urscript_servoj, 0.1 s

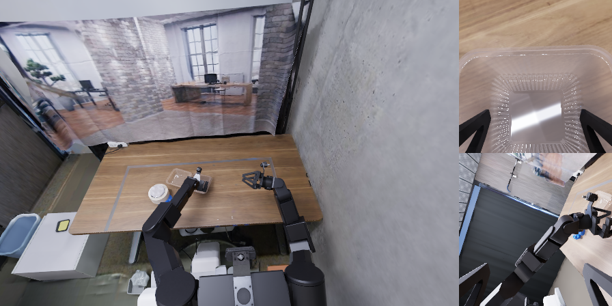R joints -37 19 14 -97 -109 -17 59, 498 -69 294, 27 96 4, 37 -7 -93, 98. L joints 59 -25 -66 54 63 4 -49, 650 196 25, 50 -19 -85, -36 -93 -1, 95. Camera -73 42 1156, 65 -4 -75, -7 -100 -1
servoj([-0.6428, 0.3351, 0.2512, -1.6908, -1.8944, -0.3019, 1.0337]) # right
rq_move(4) # right
servoj([1.0261, -0.4443, -1.1559, 0.9434, 1.0914, 0.0655, -0.8521]) # left
rq_move(13) # left

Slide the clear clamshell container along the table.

rq_move(0) # right
servoj([1.0060, -0.4390, -1.1602, 0.9920, 1.0904, 0.1265, -0.8705]) # left
rq_move(116) # left
